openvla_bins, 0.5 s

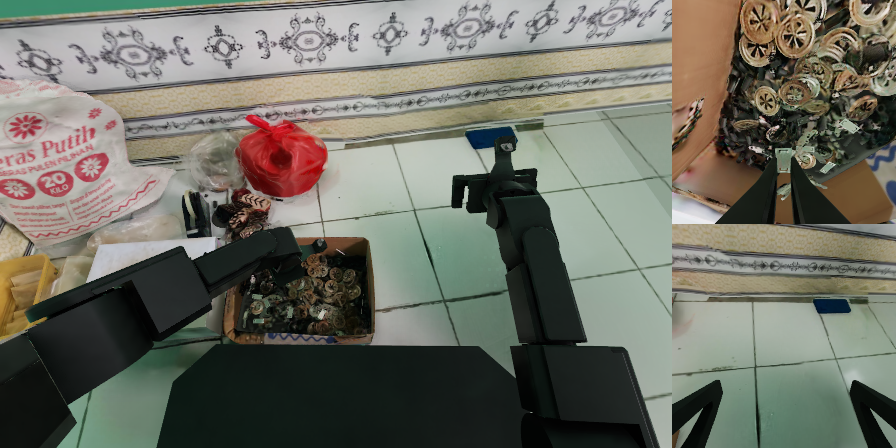R 302 -93 616, 10 -47 88, 99 -7 -15, 99. L -133 121 744, -17 44 88, 44 83 -33, 10. Base. Camera 835, 1 -50 -86

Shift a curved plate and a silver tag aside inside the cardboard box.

128 128 128 128 128 128 253 141 144 158 129 136 147 20 128 128 128
